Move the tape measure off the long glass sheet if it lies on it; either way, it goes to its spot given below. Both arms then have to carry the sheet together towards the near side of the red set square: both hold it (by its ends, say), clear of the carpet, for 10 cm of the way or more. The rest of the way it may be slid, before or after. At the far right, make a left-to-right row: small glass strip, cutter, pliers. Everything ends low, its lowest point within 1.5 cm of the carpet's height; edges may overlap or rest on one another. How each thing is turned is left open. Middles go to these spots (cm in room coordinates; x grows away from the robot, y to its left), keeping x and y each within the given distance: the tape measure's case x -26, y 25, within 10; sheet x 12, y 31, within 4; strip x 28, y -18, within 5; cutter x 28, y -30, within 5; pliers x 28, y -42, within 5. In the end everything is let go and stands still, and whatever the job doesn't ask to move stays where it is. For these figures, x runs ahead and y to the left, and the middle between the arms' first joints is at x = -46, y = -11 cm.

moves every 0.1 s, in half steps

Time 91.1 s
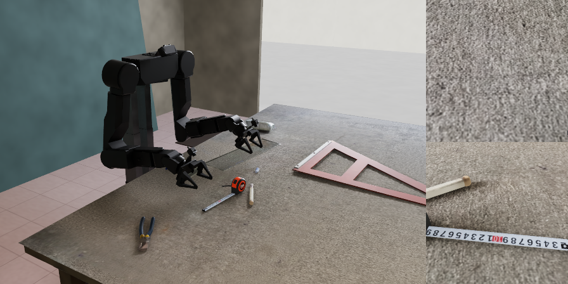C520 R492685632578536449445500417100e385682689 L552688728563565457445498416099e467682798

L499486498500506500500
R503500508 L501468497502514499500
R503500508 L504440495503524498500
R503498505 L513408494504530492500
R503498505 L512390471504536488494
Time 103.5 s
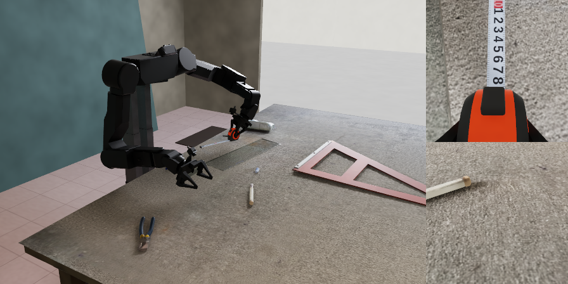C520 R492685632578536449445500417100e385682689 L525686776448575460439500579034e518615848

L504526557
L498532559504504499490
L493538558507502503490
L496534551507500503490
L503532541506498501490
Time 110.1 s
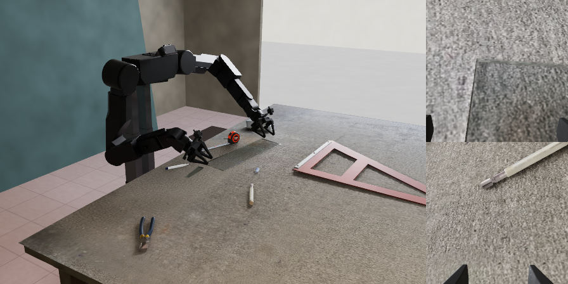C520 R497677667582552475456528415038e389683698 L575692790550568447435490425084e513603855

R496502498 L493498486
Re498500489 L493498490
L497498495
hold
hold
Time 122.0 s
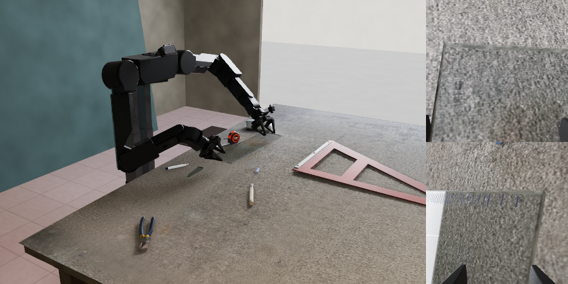C520 R514689708579560513469557424040e411679673 L576689790549569447436487424087e513602855

R594432579508480483500 L519486446479508502500
R591432579508480483500 L521488445481508503500
R590430582508480483500 L523486444481506501500
R593428582508480483500 L524484443480506499500
R593426582508480483500 L526486442481508501500
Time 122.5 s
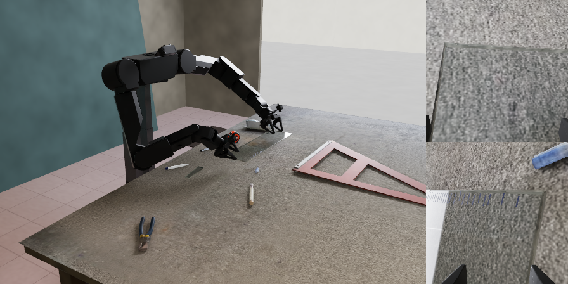C520 R530689713578560517473557422040e426676674 L588689797552569450441487421087e514606854

R591424583509480482500 L528488441481508501500
R591422583508480480500 L531488438480510499500
R590434574508482480500e590464517 L534502425482510498500
R590444567509484482500e586462510 L539516411482508498500
R582454551503484483500 L537530389480510499500e524596443
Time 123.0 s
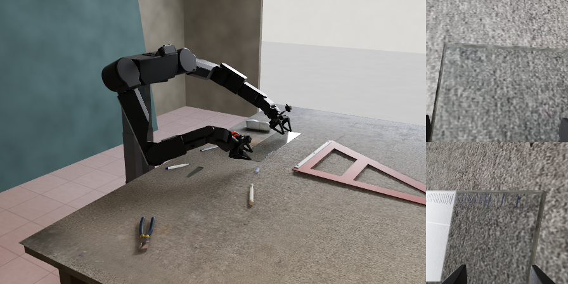C520 R546691713578559521477558422040e440671674 L601692800554569452443488418087e517615849

R575460551506484487500 L538536384483512499500e529592432
R562450557507486486500 L528522387481510501500
R573430552508488483500 L536500385483510497500
R584418550509486482500e574454506 L543494385486512497500
R595412542508486480500e585444501 L554492375486510497500
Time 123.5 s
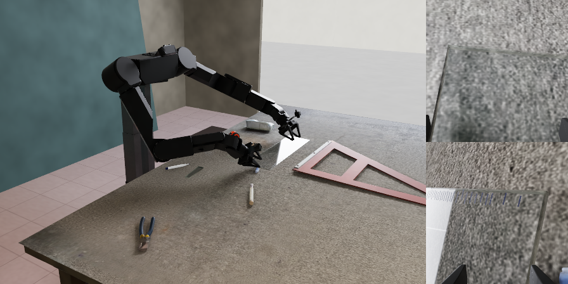C520 R557696708577560522476559423040e448666672 L614697793556568453445487417087e523626837

R595410535503486479500 L554492368486510497500
R565418558506486484500 L526492387487512499500
R563424569509486484500 L528490397487510499500
R574424568509484482500 L537490396490512499500
R576418560508488480500e567448518 L542486390489510498500
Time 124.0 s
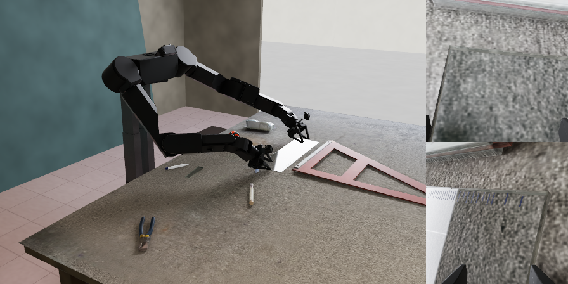C520 R566697703577560522478558421040e456659670 L623698788557568454447488416087e530628825

R563422554508490483500e555452511 L530482386486510497500
R540438564502484484500 L509502412492512498500
R529452565504486488500 L500512428493510500500
R522462558503490491500 L503508455496504501500
R518470548503492493500 L507506474500502500500
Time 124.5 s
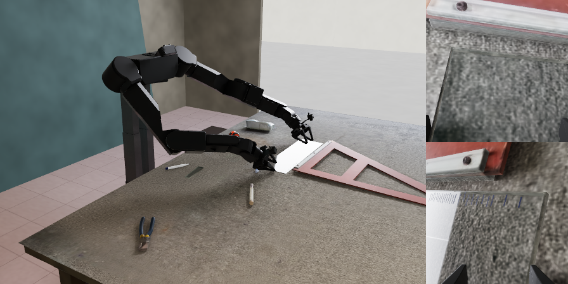C520 R571697699578559521477558422039e461654669 L628698785559566454448487415087e535627816

R516472545504492495500 L504508478501502502500
R512480536502494496500e518484502 L508506490501496502500
R510486529502494496500e516484499 L507502500501492502500
R506490520498494497500 L506500501501490502500e491510508
R504494507 L504498502500492500500
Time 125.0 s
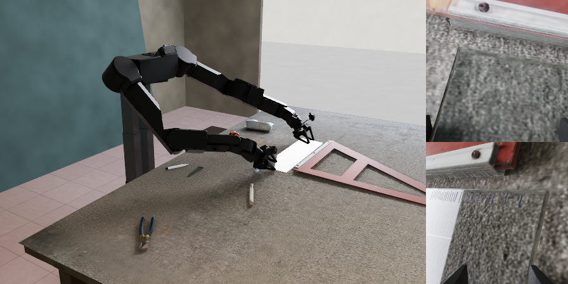C520 R572697702578558523478559423039e462653669 L630699787561568459455488412086e535627815

R504494502499498498500 L501498504
R503492498 L499494503
R504492495497500499500 L503490505
R503492491e507486486 L502486503
R502492489e505484482 L506480506
